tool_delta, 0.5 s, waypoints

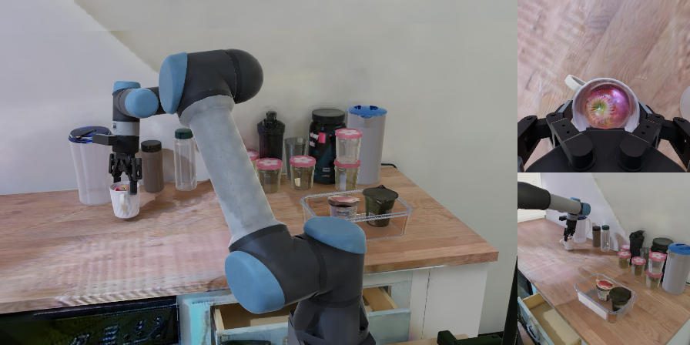R -379 620 1516, -5 97 -23, -67 14 73, 83. Camera 710, 0 35 94, 100 0 0

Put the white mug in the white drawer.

R349423431494506525460
